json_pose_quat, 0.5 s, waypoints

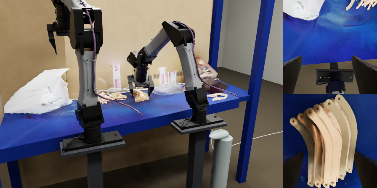R 399 -114 18, 48 -11 -87, -21 -98 1, 87. L 275 270 306, 48 -1 -88, 0 -100 1, 87. Camera -814 358 455, 88 -35 -32, -37 -93 0
{"right": {"position": [0.399, -0.114, 0.018], "rotation": [0.031, 0.961, -0.102, 0.256], "gripper": 0.087}, "left": {"position": [0.275, 0.270, 0.306], "rotation": [0.003, 0.969, 0.000, 0.247], "gripper": 0.087}}

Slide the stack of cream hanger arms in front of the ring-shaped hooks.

{"right": {"position": [0.394, -0.116, 0.017], "rotation": [0.031, 0.963, -0.104, 0.248], "gripper": 0.080}}
